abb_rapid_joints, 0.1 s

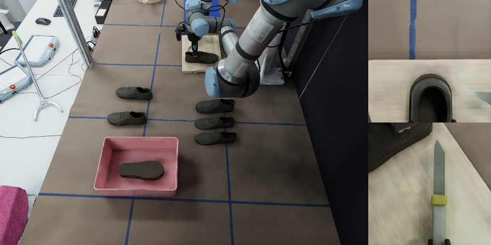R joints 24 -82 109 -60 102 14, 336 -228 51, 12 23 -97, 88 -47 0, 17. L joints -23 -144 -81 -89 -109 -76, 362 -41 60, -7 -1 -100, 4 -100 1, 47. Camera 382 1123 1031, 2 -57 -82, -100 -3 -1
T_ROB_R: MoveAbsJ [24.0,-82.3,109.3,-60.3,102.4,14.2], vmax, fine, tool0;
T_ROB_R: g_MoveTo 17.4;
T_ROB_L: MoveAbsJ [-22.9,-143.9,-80.8,-88.8,-109.4,-76.4], vmax, fine, tool0;
T_ROB_L: g_MoveTo 47.2;

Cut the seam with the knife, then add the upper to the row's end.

T_ROB_R: MoveAbsJ [23.5,-82.7,109.8,-60.3,102.0,14.4], vmax, fine, tool0;
T_ROB_R: g_MoveTo 0.3;
T_ROB_L: g_MoveTo 6.7;
